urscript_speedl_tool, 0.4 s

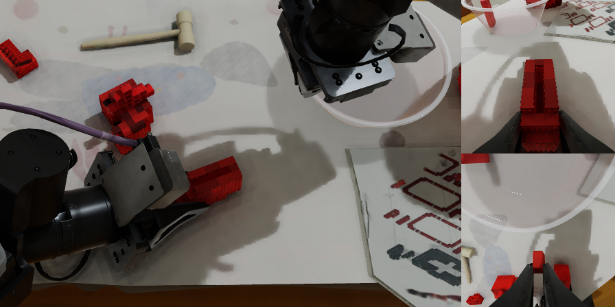R 100 597 358, -14 99 6, 39 10 -91, 7. L -13 682 276, 85 37 37, 39 2 -92, 29. Camera 699, 4 90 43, 100 -4 0

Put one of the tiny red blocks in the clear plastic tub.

speedl(in_tool([0.113, -0.011, 0.059, -0.17, 0.35, -0.02]), a=5) # right
rq_move(255) # right
speedl(in_tool([0.000, 0.002, 0.003, 0.00, 0.00, 0.00]), a=5) # left
rq_move(93) # left
